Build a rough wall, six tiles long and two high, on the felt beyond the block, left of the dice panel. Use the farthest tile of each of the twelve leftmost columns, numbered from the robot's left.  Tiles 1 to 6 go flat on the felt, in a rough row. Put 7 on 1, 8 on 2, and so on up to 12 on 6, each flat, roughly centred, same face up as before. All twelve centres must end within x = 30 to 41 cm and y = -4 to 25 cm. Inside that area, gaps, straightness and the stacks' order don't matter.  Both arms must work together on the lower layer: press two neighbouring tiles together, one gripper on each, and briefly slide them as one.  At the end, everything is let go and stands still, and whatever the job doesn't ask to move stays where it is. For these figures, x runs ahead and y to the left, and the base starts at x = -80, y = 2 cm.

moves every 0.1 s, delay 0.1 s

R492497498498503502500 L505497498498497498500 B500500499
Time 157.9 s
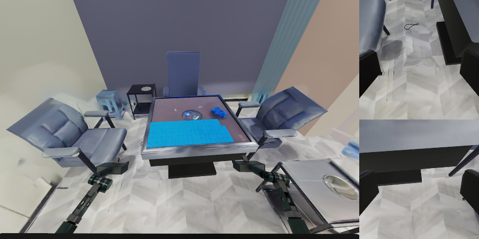C537 R605691378501567574600500499080e605647239 L398692376500567574600502499080e394647237 E500537

R482490498497506504500 L506497493495493497500
R466484495495511508500 L515489491493488494500
R454479492492516511500 L522484489490483491500
R442474491490520513500 L529480487489480488495
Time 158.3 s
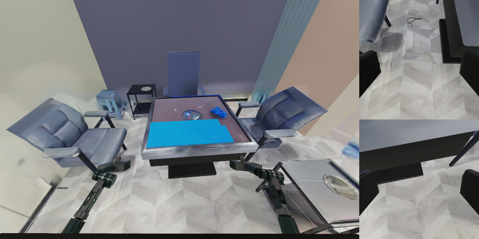C537 R595688374507576565598507482080e587646242 L405687374494575566598493516080e405647241 E500537

R436471490489522514500 L533478486488478487495e532496526
R433471490489522515493e445479524 L535478486487477486500e524494531
R433472490489522515493e461479525 L533478486487477487500
R438473491490522513495 L534479487487477487495
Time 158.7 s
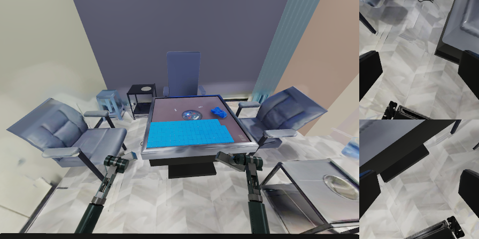C537 R572680368510587548586517451076e563639250 L417678368491586551586482547076e419645251 E500537

R435474491490522515500 L535480487487477486495e523487533
R436477490489521515500e500489535 L535482486487477486495e501490534
R439477491489521513500e507490538 L531483486487478488500
R441479491489522512494 L531484487486478488500
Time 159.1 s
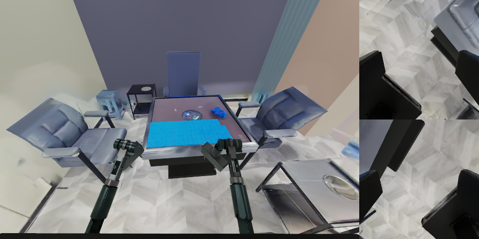C537 R546671362504596528559520422073e555631262 L433669363496595531560477577070e429639265 E500537

R440481490488521513494 L532485487487478488500e496489529
R439483489488521513495e504485533 L532488486487477488495e493491524
R441484489489522512500e506486531 L530490486486477488495
R448488491490520511500 L527493488488480489500
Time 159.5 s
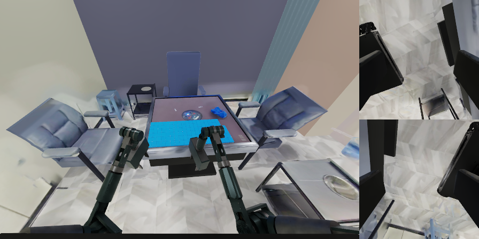C537 R519665356491599509526511404067e555625275 L448662357509599512526486596067e429634276 E500537

R453491492491517510500 L525495489489482490500e495496510
R465494494493512508500e504493514 L517499490491487493500e492499506
R478496496496508505500e506496510 L508501494495491496500
R491498500499504502500 L502503495497495498500
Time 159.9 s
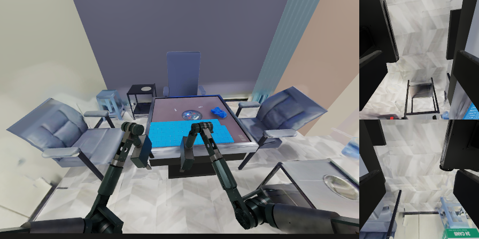C537 R502662351479598499503500400066e555621282 L459659354522598503502497600066e429632280 E500537

R498499501 L499504496e495502500
R500499502 L497504497e494502501
R499499502 L496504498
R499498501 L497504498
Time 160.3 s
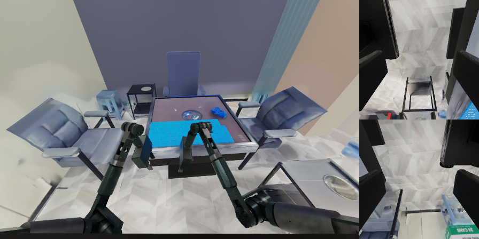C537 R501662351478598499500499400066e556621283 L460659353524597502500498600066e429632280 E500537

R500498501 L497504497
L498503498
L499502499
hold
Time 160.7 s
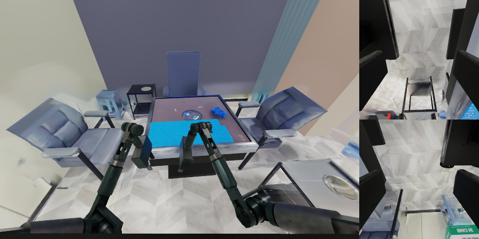C537 R501662351478598499501499400066e556621283 L460660353523597501500499600066e429632280 E500537

hold
B505500500
B510500501
B515500501
B518501501
B519501501
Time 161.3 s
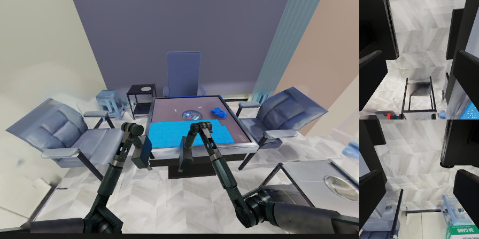C537 R500660351478598499500499400066e555619282 L459658353523597501500499600066e428631280 E500537

B519501501
B519501501
B519501501
B519502501
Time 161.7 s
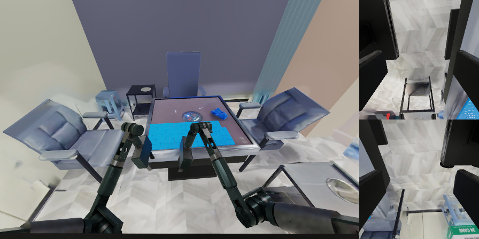C537 R503666352478598499500499400066e559625284 L462664354523597501500499600066e431637281 E500537

B519502502
B519502502
B519502502
B519502502
